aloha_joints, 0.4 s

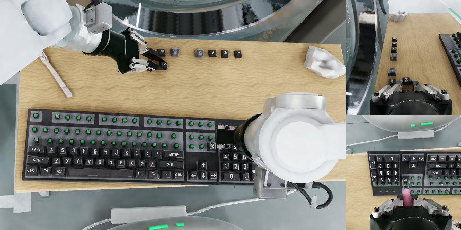R joints 72 62 -91 130 8 -8 -64, 335 -67 485, 27 -2 -96, 7 100 0, 14. L joints 145 51 -83 -76 -71 -7 47, 522 24 390, -2 -79 -61, -100 2 1, 17. Camera 149 196 1235, 29 -21 -94, -8 -98 19
[2.523, 0.895, -1.443, -1.332, -1.241, -0.128, 0.816, 0.18, 1.253, 1.077, -1.592, 2.276, 0.132, -0.148, -1.118, 0.14]

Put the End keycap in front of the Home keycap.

[2.523, 0.894, -1.443, -1.332, -1.236, -0.133, 0.809, 0.32, 1.250, 1.076, -1.595, 2.275, 0.129, -0.151, -1.114, 0.00]
